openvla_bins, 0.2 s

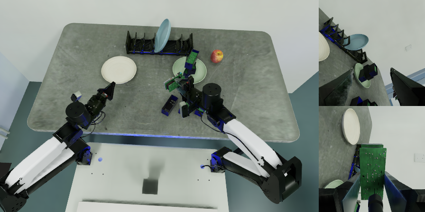R 76 -93 817, -63 -53 57, -13 -65 -75, 35. L -198 -78 794, 45 -77 46, 50 -21 -84, 59. Camera 920, 2 -46 -89

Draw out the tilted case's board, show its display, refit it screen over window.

126 129 146 114 150 115 0 127 127 128 128 130 125 172
